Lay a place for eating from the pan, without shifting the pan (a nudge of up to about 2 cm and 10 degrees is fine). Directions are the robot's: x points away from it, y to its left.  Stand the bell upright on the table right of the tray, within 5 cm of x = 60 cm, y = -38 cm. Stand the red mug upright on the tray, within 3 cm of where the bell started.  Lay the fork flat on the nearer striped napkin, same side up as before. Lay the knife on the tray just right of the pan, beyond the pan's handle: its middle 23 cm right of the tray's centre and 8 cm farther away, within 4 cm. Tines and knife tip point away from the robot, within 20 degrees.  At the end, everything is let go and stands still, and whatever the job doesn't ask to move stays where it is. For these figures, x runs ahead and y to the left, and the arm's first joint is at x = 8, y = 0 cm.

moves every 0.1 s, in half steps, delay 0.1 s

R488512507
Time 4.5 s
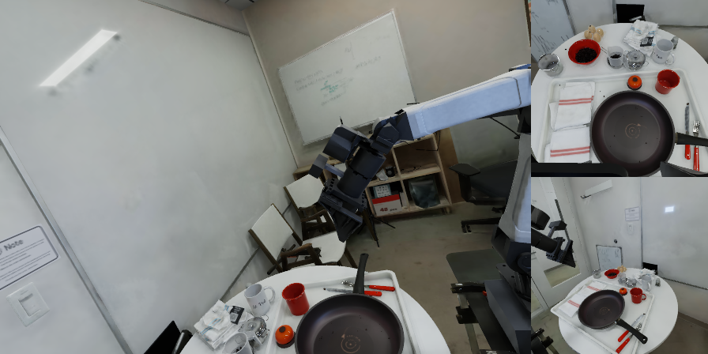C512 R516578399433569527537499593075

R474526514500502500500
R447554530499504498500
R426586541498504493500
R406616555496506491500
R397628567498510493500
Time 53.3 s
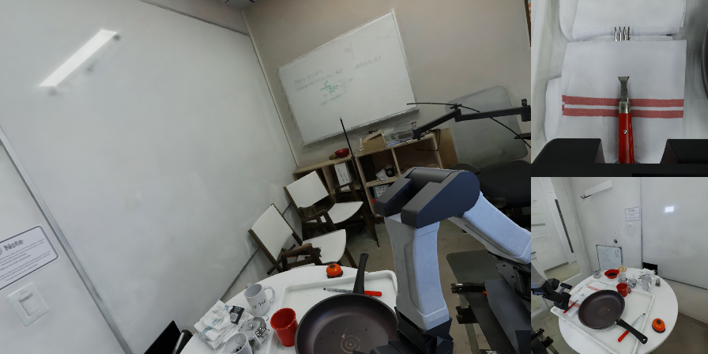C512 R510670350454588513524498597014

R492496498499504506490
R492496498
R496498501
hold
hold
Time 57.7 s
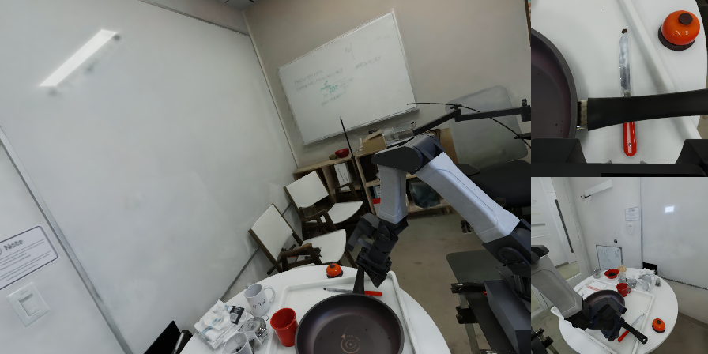C512 R537665452452581535558500581031

R484522523510494509500
R484512523508494508500
R486502523508496508500
R486498521508496508500
R490498516507496506500
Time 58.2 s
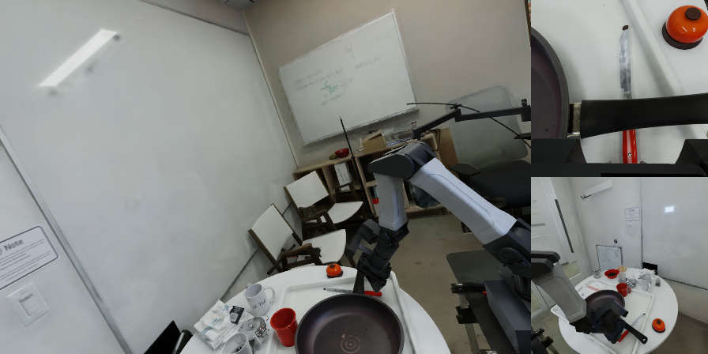C512 R536668453450579536558499582031

R493500513505496505500
R493502511503496505500
R494502509503496505500
R494500509503496503500
R497500505
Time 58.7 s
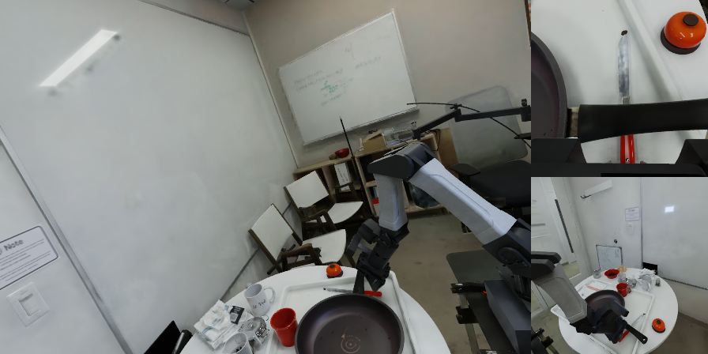C512 R535668454449578536557499582031

R497498503
hold
hold
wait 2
R499514504
R497526505500502500500
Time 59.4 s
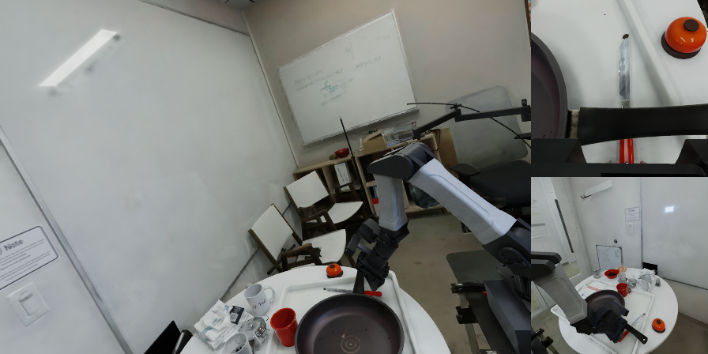C512 R535668455448577536556499583031

R497534505
R500534502
R500524502
R497514505
R496504507
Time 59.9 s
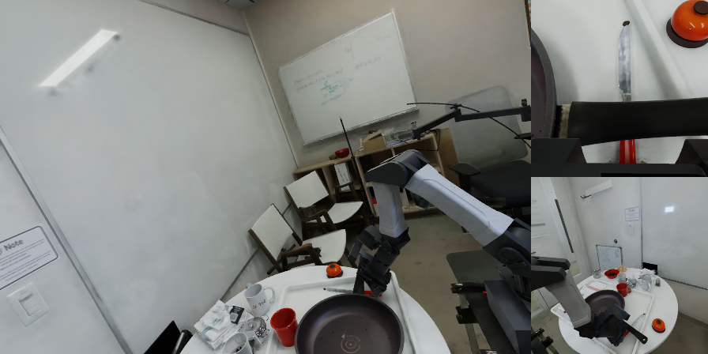C512 R535675454448578535556499583031

R496500507
R497498505
hold
hold
hold
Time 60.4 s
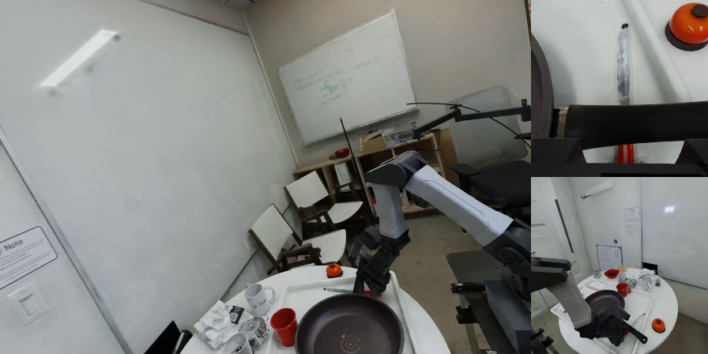C512 R534675455448577537556499583031

R500500500498502500470
R500500500498502500470
R500500500498502500484
R501502496498502500486
R503502497498502500486
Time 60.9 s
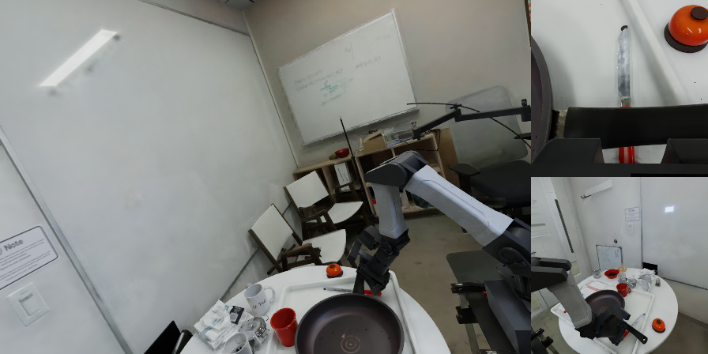C512 R534675456447577537556499583015

R503502497498502500486
R500484498
R500466498
R513452507
R527438517504500501490
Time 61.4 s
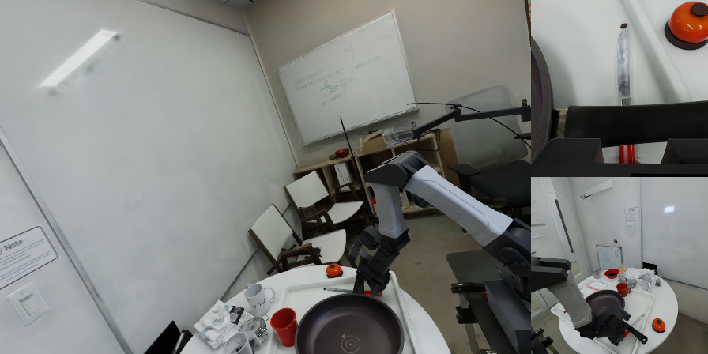C512 R534674455448578535557500582015

R555440535508502502490
R578452542508502502490
R595462549505502497490
R606464554505502495490
R591460574503500495490
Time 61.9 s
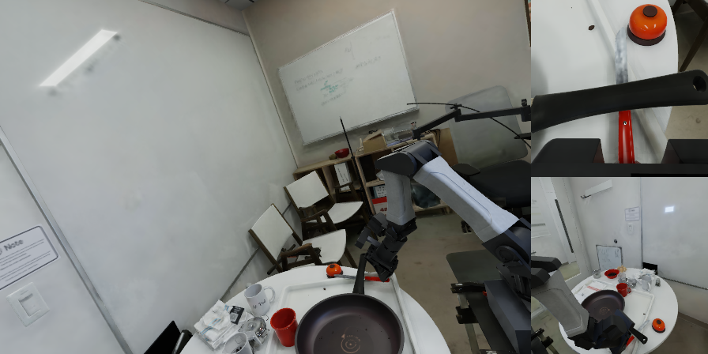C512 R550669463451578540563500578015

R575458597504500493490
R544438604503498495490
R516430591501494496490
R479422542494486499490
R451416506490480499490
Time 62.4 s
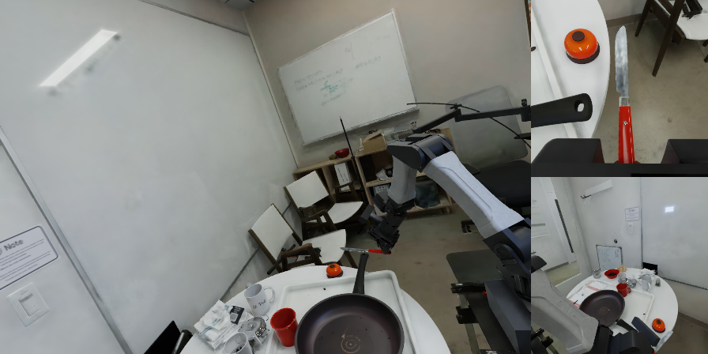C512 R561656488456576548567493574015

R407424468487472501490
R368418450491466504490
R336434448499462506490
R323456449500462508490
R331498451500464508490
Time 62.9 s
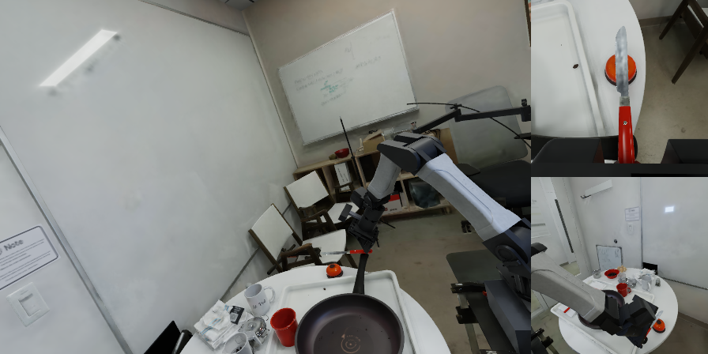C512 R536649480448579533550497586015

R344540455498468508490
R371580455495472505490
R390600454493476502490
R414588466497480503490
R423566485502484507490
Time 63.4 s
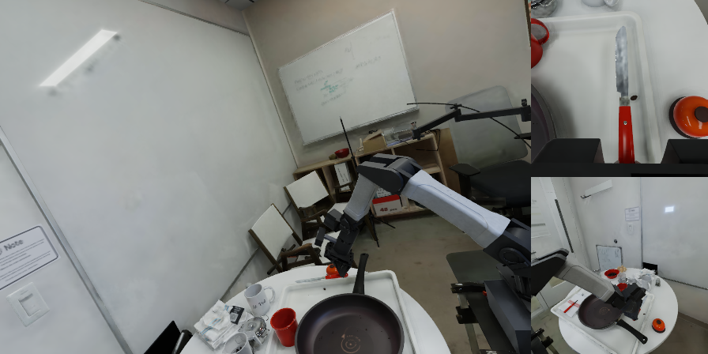C512 R510664469444580518532501595015

R444542502508490510490
R458528512510494511490
R474516514508496510490
R480510514506496510490
R483504512504498509490
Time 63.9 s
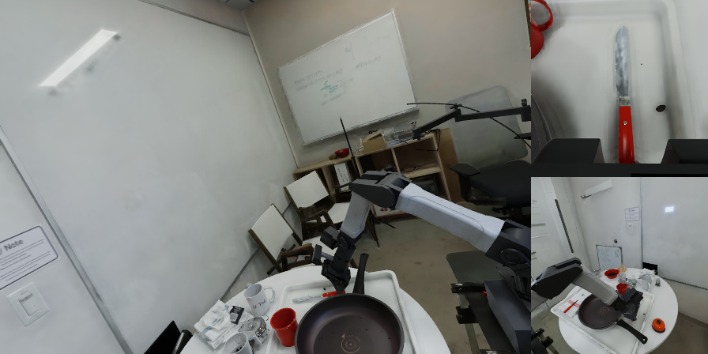C512 R505673467442580517529500596015

R483500510504496507490
R483498508504496507490
R485498509504496507490
R486498507502496507490
R486496505502496507490
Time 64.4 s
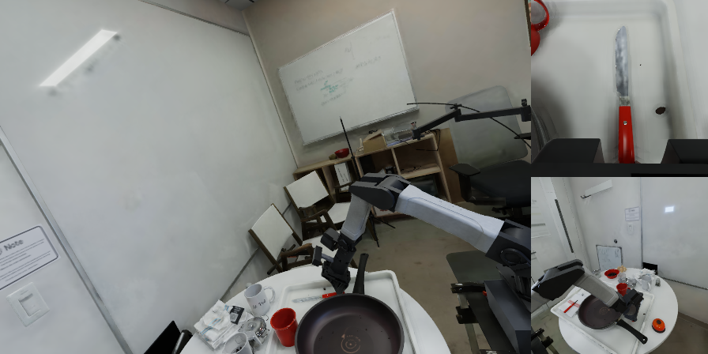C512 R504674468441579518529500596015

R486496505502496507490
R488494505502496507490
R488494505503498505490
R491496504
R493496502
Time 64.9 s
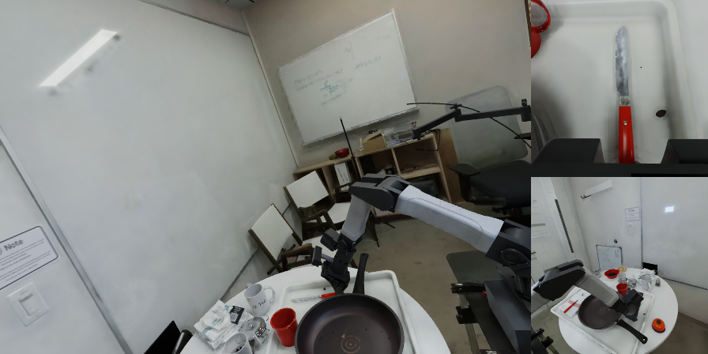C512 R503674468440578518528500596015

R496498501
hold
hold
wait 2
R500500500500500500518
R500500500500500500518
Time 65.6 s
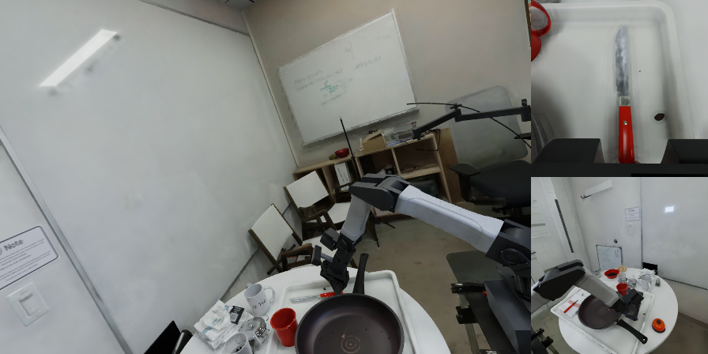C512 R503674469439577518528499596015

R500500500500500500517
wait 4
R502480500
R502458500
R514414495
R523370489
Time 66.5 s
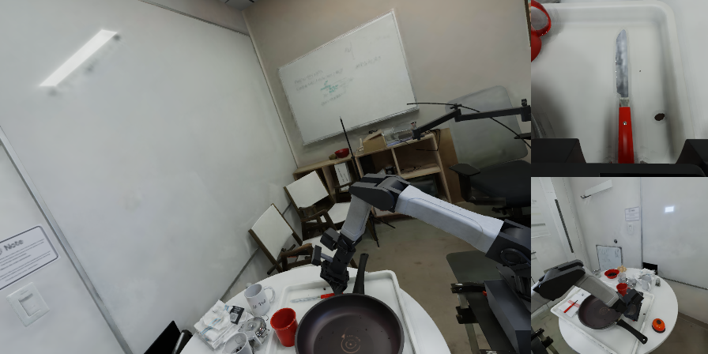C512 R503674468440578517528500596031

R539330485
R550312488
R559336486
R564374475
R558420467495498495500
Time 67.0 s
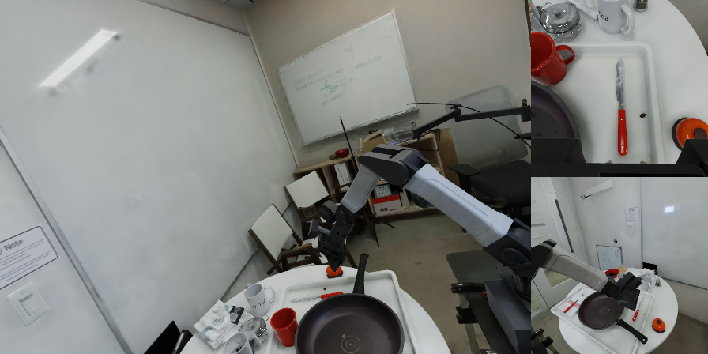C512 R510641469437574522529497596031

R551450459492496492500
R540468463491496494500
R531472469493496494500
R524474477
R518476484
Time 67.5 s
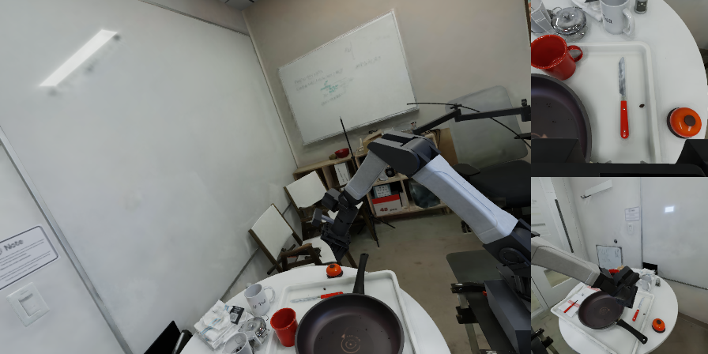C512 R515637465439577518528500596031

R516476487
R513476489
R513474491
R513474491
R510478492
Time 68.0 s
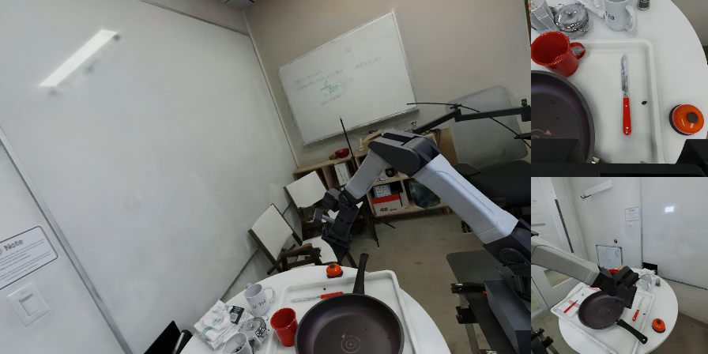C512 R516636464439577518528500596031

R507488496
R503500495
R503508495
R503508495
R500504498
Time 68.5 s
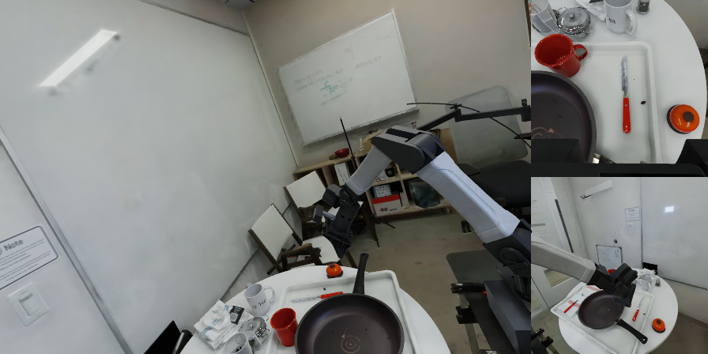C512 R517634463439577518527500596031

hold
hold
hold
hold
hold
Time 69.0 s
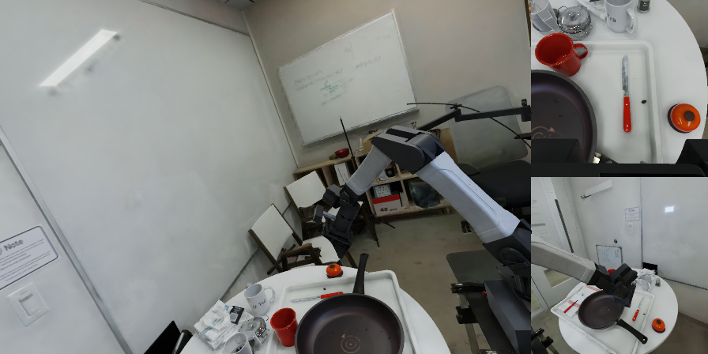C512 R517634463439577518527500596031

hold
hold
hold
hold
hold
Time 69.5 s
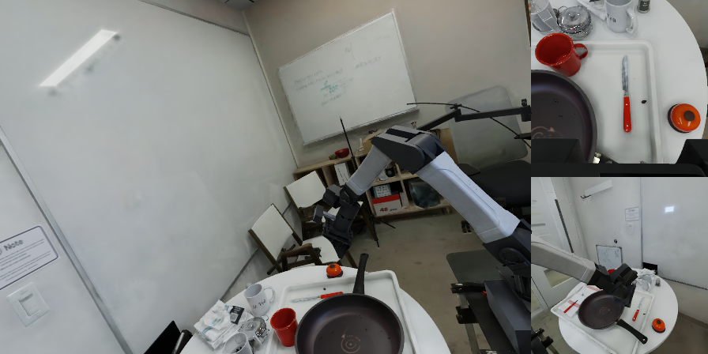C512 R517634463439577518527500596031

hold
hold
hold
hold
hold
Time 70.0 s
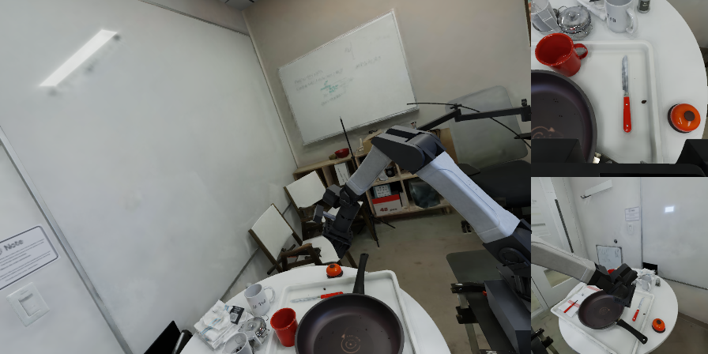C512 R517634463439577518527500596031

done
